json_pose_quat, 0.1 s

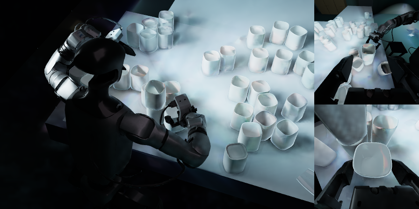R 297 -79 72, 37 73 -58, 89 -46 -2, 79. L 264 113 270, 22 -87 -44, -97 -26 2, 79. Camera -559 -606 1220, 55 40 -74, 58 -81 0
{"right": {"position": [0.297, -0.079, 0.072], "rotation": [0.245, -0.764, -0.456, -0.386], "gripper": 0.079}, "left": {"position": [0.264, 0.113, 0.270], "rotation": [0.327, 0.677, -0.514, 0.413], "gripper": 0.079}}

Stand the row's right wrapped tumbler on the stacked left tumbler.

{"right": {"position": [0.300, -0.073, 0.069], "rotation": [0.243, -0.763, -0.458, -0.386], "gripper": 0.080}, "left": {"rotation": [0.326, 0.676, -0.515, 0.414], "gripper": 0.080}}
